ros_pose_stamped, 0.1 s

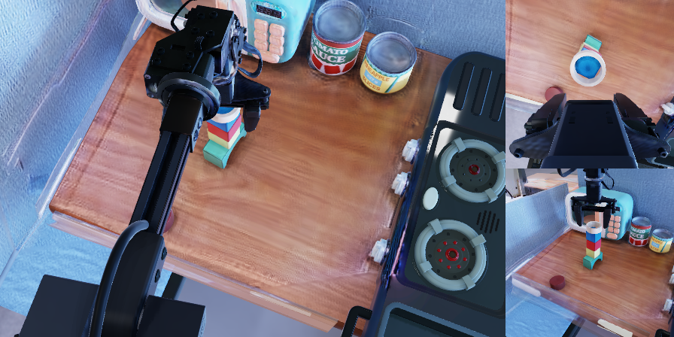R 347 67 162, -2 -1 -100, 34 -94 1, 55. Camera 87 -78 781, 33 13 -94, 38 -92 0
pose: {position: {x: 0.3466, y: 0.0666, z: 0.1625}, orientation: {x: 0.985, y: 0.172, z: -0.009, w: 0.004}}
gripper: {position: 0.0547}

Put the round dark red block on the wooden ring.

pose: {position: {x: 0.3132, y: 0.0584, z: 0.1605}, orientation: {x: 0.985, y: 0.175, z: 0.000, w: 0.006}}
gripper: {position: 0.0557}
